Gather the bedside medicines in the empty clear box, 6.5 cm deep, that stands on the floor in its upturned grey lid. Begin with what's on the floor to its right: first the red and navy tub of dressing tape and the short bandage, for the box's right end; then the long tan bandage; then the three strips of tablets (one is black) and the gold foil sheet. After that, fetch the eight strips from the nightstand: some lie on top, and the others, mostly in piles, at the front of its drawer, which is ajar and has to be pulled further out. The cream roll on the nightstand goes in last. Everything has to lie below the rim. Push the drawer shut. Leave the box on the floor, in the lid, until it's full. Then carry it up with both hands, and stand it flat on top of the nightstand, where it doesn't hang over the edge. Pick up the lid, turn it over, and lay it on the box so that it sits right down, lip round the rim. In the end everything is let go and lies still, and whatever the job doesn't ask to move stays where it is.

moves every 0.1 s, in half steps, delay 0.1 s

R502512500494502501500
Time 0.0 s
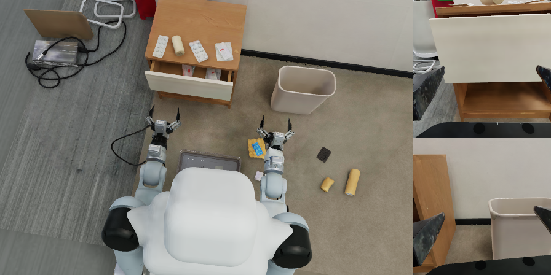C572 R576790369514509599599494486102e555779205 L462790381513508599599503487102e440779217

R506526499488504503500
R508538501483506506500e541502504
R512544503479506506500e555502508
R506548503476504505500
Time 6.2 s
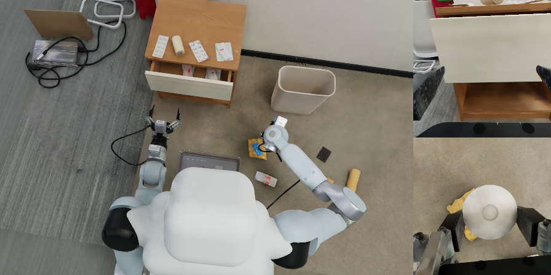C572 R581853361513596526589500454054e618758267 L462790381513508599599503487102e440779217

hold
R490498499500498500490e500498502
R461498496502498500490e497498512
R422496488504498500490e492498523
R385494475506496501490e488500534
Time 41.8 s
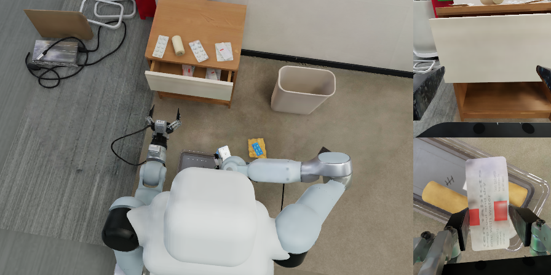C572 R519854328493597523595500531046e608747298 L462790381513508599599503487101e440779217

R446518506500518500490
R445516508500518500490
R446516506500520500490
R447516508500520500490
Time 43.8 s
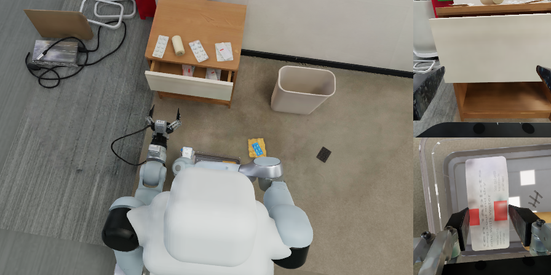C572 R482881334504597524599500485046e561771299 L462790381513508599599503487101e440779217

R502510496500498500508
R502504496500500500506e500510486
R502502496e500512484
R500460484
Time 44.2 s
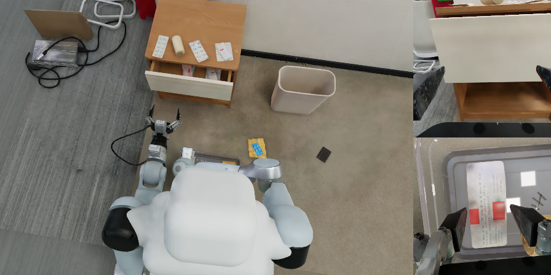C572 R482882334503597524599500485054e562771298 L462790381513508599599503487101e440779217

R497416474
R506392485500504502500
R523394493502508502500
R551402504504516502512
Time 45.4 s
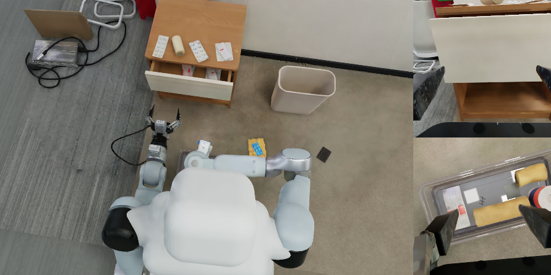C572 R501844331509597524594500467073e584760304 L462790381513508599599503487101e440779217

R505504511e506502495
R520516534504502502500e517504488
R545534565506506503500e534506476
R580552590506510503500e550506464
R617566608508514501500e559506453
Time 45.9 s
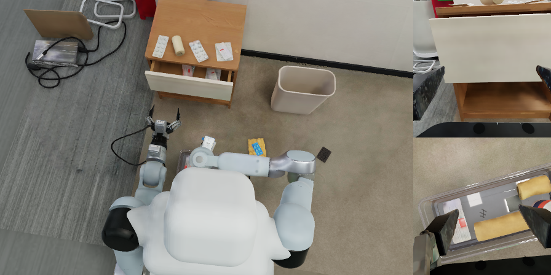C572 R508850343507596528594504465073e590760300 L462790381513508599599503487101e440779217

R658578615510514499500e568504444
R699586607508514499500e575500435
R741588588504516496500e580492427
R776584560501516494500e578486423
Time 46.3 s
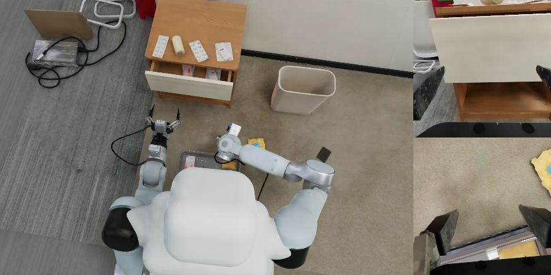C572 R544865365509594533591506458073e604760288 L462790381513508599599503487101e440779217

R795574530499514494500e578480421
R811562492495516494500e574472419
R808544462493516495500e566468424
R795524437491516495500e559464429
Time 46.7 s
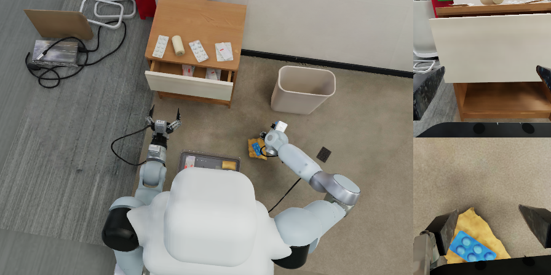C572 R601877367513594531587504452073e618754274 L462790381513508599599503487101e440779217

R767504420492516497500e551462436
R730490416492516499500e542462445
R688484421494514499500e531468456
R636484437496510498500e523476467
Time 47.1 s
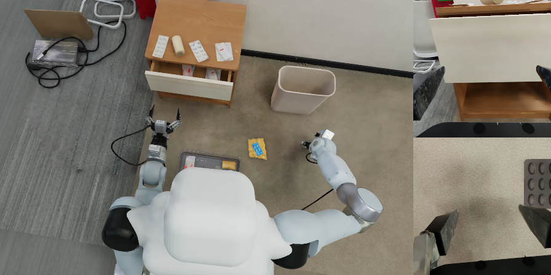C572 R647876352516595525582501443073e627748263 L462790381513508599599503487101e440779217

R580490457496506498500e512486481
R530496481e505496491
R505500493
R502502496
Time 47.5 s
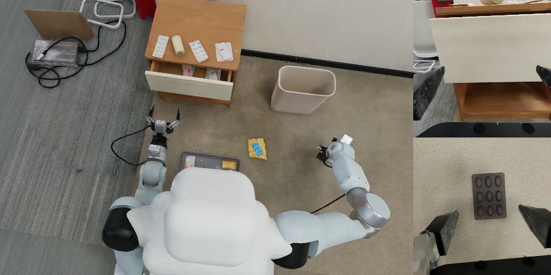C572 R657874347517596523581500441073e629745260 L462790381513508599599503487101e440779217

R502502496
hold
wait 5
R502512502
R505524506
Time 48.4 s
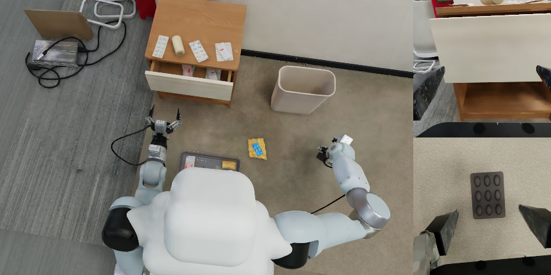C572 R658875347517596523581500441073e628746260 L462790381513508599599503487101e440779217

R507530507
R509528509
R511524507
R507520505
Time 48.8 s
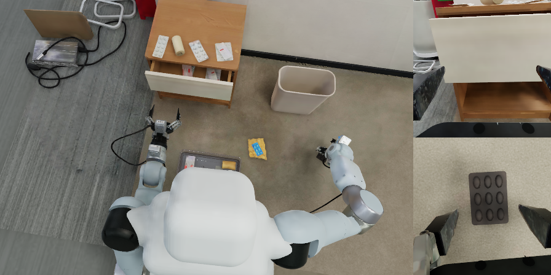C572 R658881348517596523581500442073e626749264 L462790381513508599599503487101e440779217

R507516505e494498523
R507514505e496496523
R509510507
R507512505
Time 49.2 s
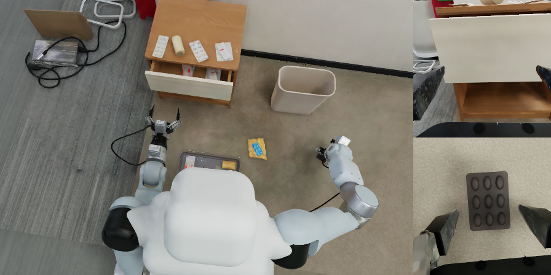C572 R659884348517596523581500441073e624750268 L462790381513508599599503487101e440779217

R505512506
R504506504
R503500506
R503498506
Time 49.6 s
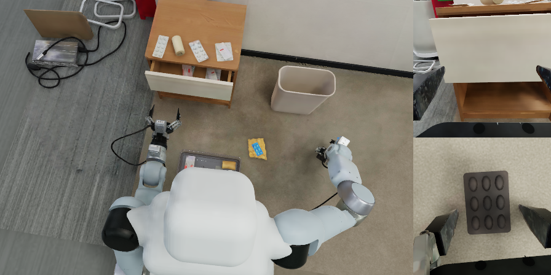C572 R660886348517596523581499441073e623751269 L462790381513508599599503487101e440779217

R499498506
R500498504
R500498504
R500498504
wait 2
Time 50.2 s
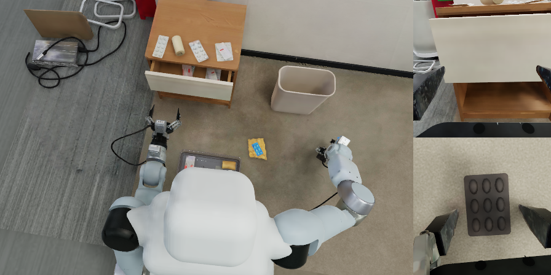C572 R660886349517596523581500441073e622751269 L462790381513508599599503487101e440779217

hold
hold
hold
R500504500
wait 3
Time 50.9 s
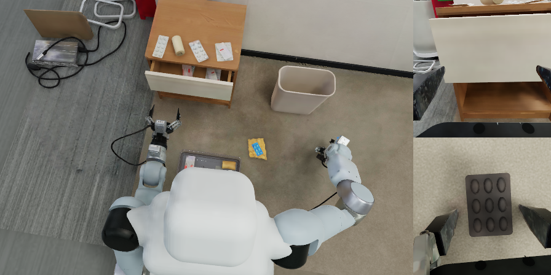C572 R660886349517596523581500441073e622752270 L462790381513508599599503487101e440779217

R504512504
R504514504
R502512502
R497510494
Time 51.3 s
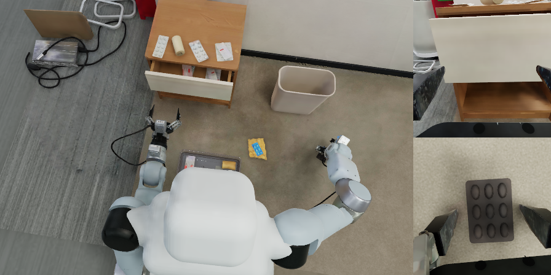C572 R661886351518595524581500441074e621753272 L462790381513508599599503487101e440779217

R495508491498502502488e500502498
R495506491498502502488
R493504491498500502479
R489504493498500502485
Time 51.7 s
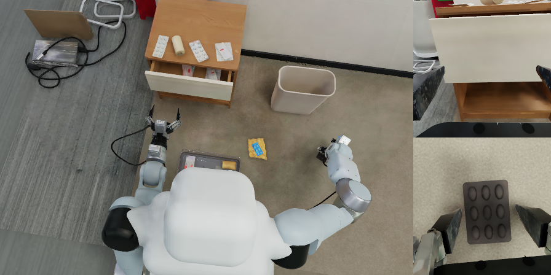C572 R662886350518596524580500440061e621752271 L462790381513508599599503487101e440779217

R487506493498500502477
R489506493498498502483
R489484491500498502485
R489460491498500502485
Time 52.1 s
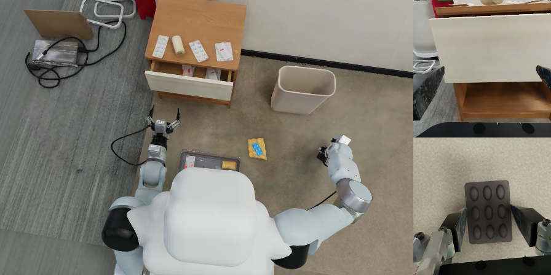C572 R660886350517596523581500441053e623750270 L462790381513508599599503487101e440779217

R479440496500494500485e545446469
R460436504502486500490e545440469
R444436502500480500490
R434434503500480502490
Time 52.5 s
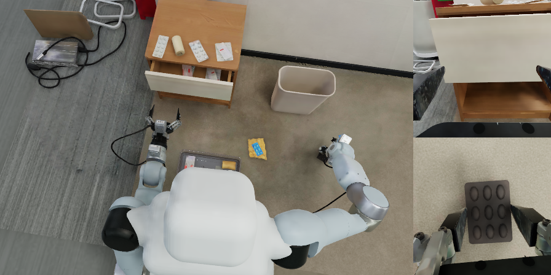C572 R655874348516596524584499446053e630741263 L462790381513508599599503487101e440779217

R432430504502480502490
R434430501502478502490
R458458503500486502490
R482486504
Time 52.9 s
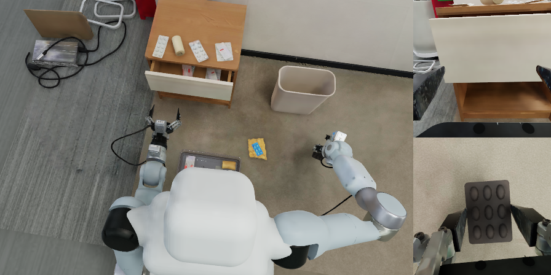C572 R644862348512596526590500457053e635733258 L462790381513508599599503487101e440779217

R498502502
R502504502
R500500500
R500500500
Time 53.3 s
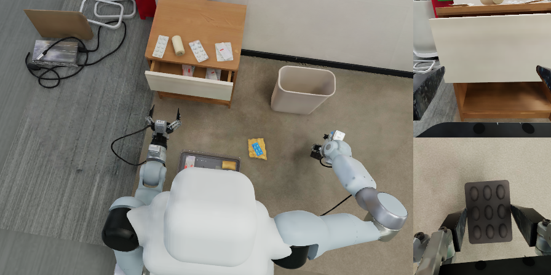C572 R644863348512596526591500458053e635733258 L462790381513508599599503487101e440779217

hold
hold
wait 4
R485506506e497506506
R437518527502498502490e488520521
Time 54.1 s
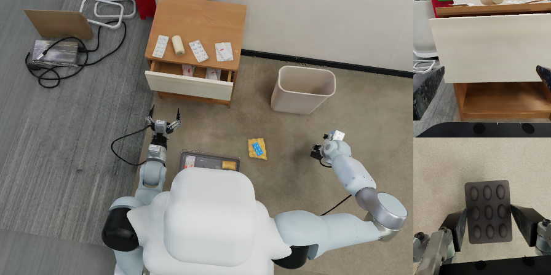C572 R643863348513596526590500457053e634735260 L462790381513508599599503487101e440779217

R361532558505494506490e473540547
R286538580507490509490e458556571
R226532587509488511490e439564589
R185516577507486511490e421566605
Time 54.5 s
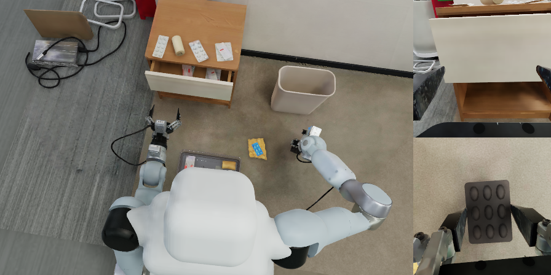C572 R607871361508595530592505460053e627743270 L462790381513508599599503487101e440779217

R295502543505488508490e447538568
R286486528505488506490e438532573
R245472508502492500490e408534597
R259472507501486510490e422528579
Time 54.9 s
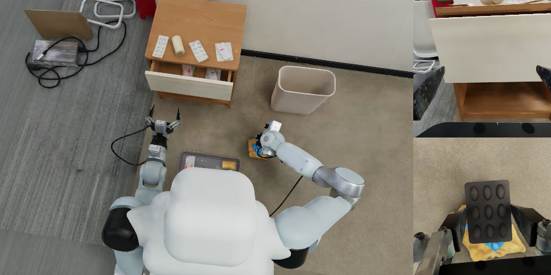C572 R558870368503595532594508466053e613751286 L462790381513508599599503487101e440779217

R285458482501486506490e420514573
R288448453497490494490e393508588
R294450458498484504490e411506570
R339446443500484498490e416496560
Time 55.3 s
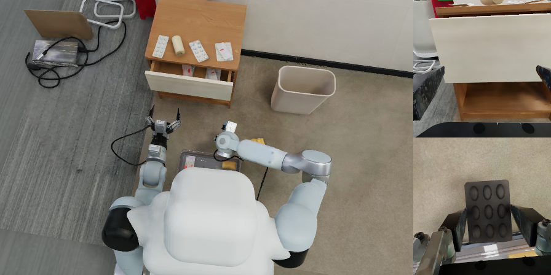C572 R513861360497595531596511475053e592755303 L462790381513508599599503487101e440779217

R358444419497488488490e399486566
R307424389495480494490e371482573
R374436401499484490490e395476554
R427454424501488490490e423478535
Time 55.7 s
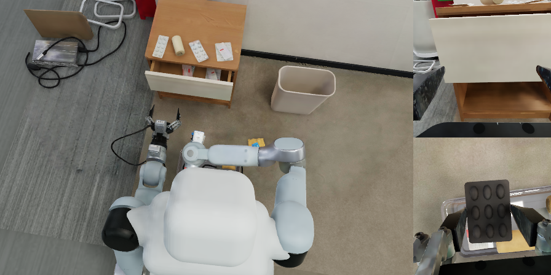C572 R490851344502596528598503480053e576753313 L462790381513508599599503487101e440779217

R459472452499490494490e456486521
R486488483e485492508
R498496502
hold
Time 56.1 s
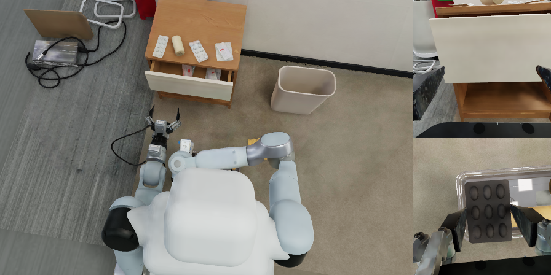C572 R482847335504596528599500485053e566751317 L462790381513508599599503487101e440779217

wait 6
R500512500
R500526500
R502544498
R502554496
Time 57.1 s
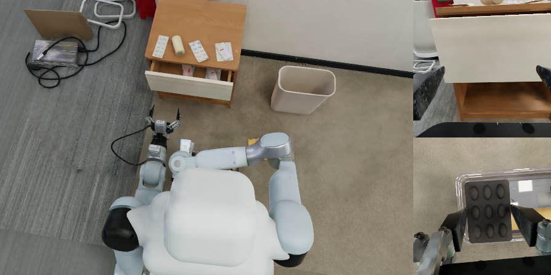C572 R482850336504596529599500486053e566752316 L462790381513508599599503487101e440779217

R502560496
R502560498
R502562498
R502562498
